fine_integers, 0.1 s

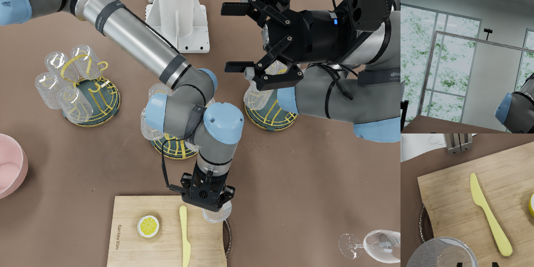R 723 47 103, 34 -8 -94, -36 -93 -5, 37. L 565 52 542, -1 -100 0, -98 1 20, 88. Camera 834 -16 815, -40 9 -91, 7 100 7
72275,4738,10348,30212,-5816,5494,3692,56513,5224,54165,12884,-10628,10489,8760

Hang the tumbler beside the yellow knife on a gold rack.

72195,5136,9543,30283,-5844,5498,5,56509,5197,54189,12888,-10625,10481,8760
